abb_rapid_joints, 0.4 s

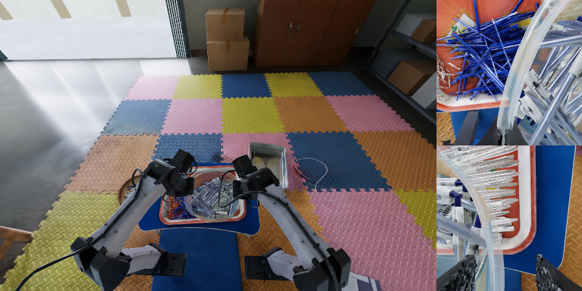R joints 27 76 73 -71 2 27, 242 -110 192, 27 10 -96, 1 -99 -11, 47. L joints -25 78 79 -79 -1 -26, 238 123 205, 20 -8 -98, 0 -100 8, 3. Camera -51 -34 862, 63 4 -77, 3 -100 -2
T_ROB_R: MoveAbsJ [27.2,75.6,73.2,-70.8,1.8,26.7], vmax, fine, tool0;
T_ROB_R: g_MoveTo 47.1;
T_ROB_L: MoveAbsJ [-25.2,78.1,79.0,-78.5,-1.0,-26.3], vmax, fine, tool0;
T_ROB_L: g_MoveTo 3.0;

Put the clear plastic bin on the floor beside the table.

T_ROB_R: MoveAbsJ [27.1,75.5,73.4,-70.8,-0.6,28.2], vmax, fine, tool0;
T_ROB_R: g_MoveTo 47.0;
T_ROB_L: MoveAbsJ [-25.3,78.2,78.5,-77.4,-0.1,-26.5], vmax, fine, tool0;
T_ROB_L: g_MoveTo 0.0;
